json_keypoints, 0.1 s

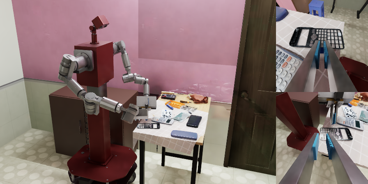R 423 -238 99, -21 76 -61, 95 30 4, 16. L 438 -95 38, 24 -70 -67, -94 -34 2, 7. Camera 956 -1674 842, -32 88 -34, 94 35 0
{"right": {"points": [447.9, -329.2, 172.4, 405.8, -243.2, 97.9, 439.9, -232.6, 99.4]}, "left": {"points": [408.8, -10.6, 118.6, 425.2, -99.2, 38.2, 450.7, -89.9, 37.8]}}

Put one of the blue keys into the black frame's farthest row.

{"right": {"points": [450.4, -329.7, 172.4, 409.4, -243.6, 97.6, 441.5, -233.7, 98.9]}, "left": {"points": [395.0, -46.6, 120.6, 413.0, -135.6, 41.4, 432.0, -129.6, 41.5]}}
